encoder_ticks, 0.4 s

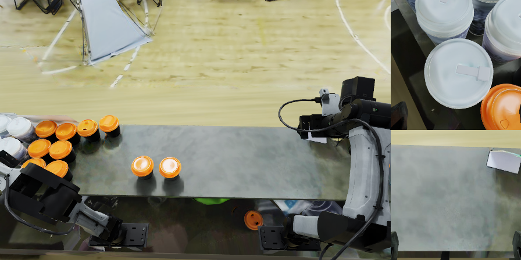R joints -12 76 98 -85 -6 -12, 270 -353 304, 46 0 -89, 1 -100 1, 98. L joints 71 94 75 -30 8 9, 163 727 180, 33 58 -74, 87 -50 0, 97. Camera -134 10 890, 56 3 -83, 2 -100 -2
1906,2918,3166,1082,1983,1913,98,2860,3114,2905,1703,2135,2147,97

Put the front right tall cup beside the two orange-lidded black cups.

1906,2918,3166,1082,1983,1913,98,2862,3127,2888,1735,2140,2155,98
